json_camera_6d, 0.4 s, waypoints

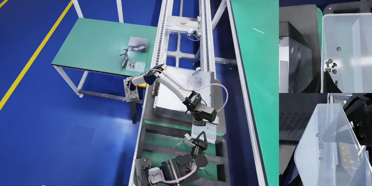R 372 245 858, 46 -76 46, -1 -52 -85, 30. L 386 179 887, 52 52 68, -27 85 -45, 2. Camera 1035, 0 -47 -88
{"right": {"position": [0.372, 0.245, 0.858], "rotation": [-0.887, -0.387, 0.252, -0.015, -0.521, -0.854], "gripper": 0.030}, "left": {"position": [0.386, 0.179, 0.887], "rotation": [0.812, -0.049, -0.582, -0.272, 0.850, -0.451], "gripper": 0.002}}

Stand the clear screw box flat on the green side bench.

{"right": {"position": [0.371, 0.245, 0.860], "rotation": [-0.887, -0.391, 0.244, -0.004, -0.523, -0.852], "gripper": 0.058}, "left": {"position": [0.390, 0.178, 0.883], "rotation": [0.797, -0.050, -0.601, -0.282, 0.850, -0.444], "gripper": 0.000}}
